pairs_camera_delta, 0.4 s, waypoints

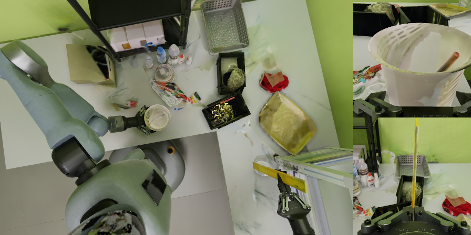R 339 193 643, -12 -82 56, 99 -13 2, 3. L -87 7 988, 87 -11 48, 16 98 -7, 103. Camera 1052, 1 -6 -100

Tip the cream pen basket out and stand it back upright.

R: position x=+0 y=+0 z=+0 rotation rx=+0.0 ry=+0.0 rz=+0.1 grip=-3 | L: position x=-31 y=+2 z=-17 rotation rx=+4.1 ry=-2.2 rz=+3.8 grip=+1
